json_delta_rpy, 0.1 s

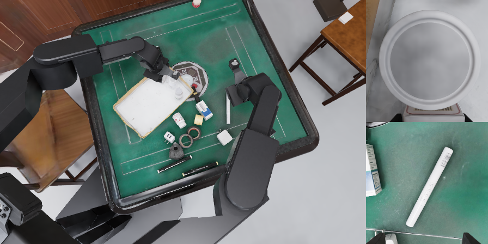R 641 -176 183, 14 23 -96, 88 -48 1, 51. L 579 132 55, 11 -11 -99, -98 -17 -9, 38. Camera 292 -211 926, 20 16 -97, 60 -80 -1

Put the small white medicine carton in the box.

{"right": {"position": {"x": -5.2, "y": 2.3, "z": -6.4}, "rotation": {"roll": -0.1, "pitch": 0.2, "yaw": 0.6}, "grip": 0.52}, "left": {"position": {"x": 0.6, "y": 0.2, "z": 0.9}, "rotation": {"roll": -0.2, "pitch": 0.1, "yaw": 0.0}, "grip": 0.50}}
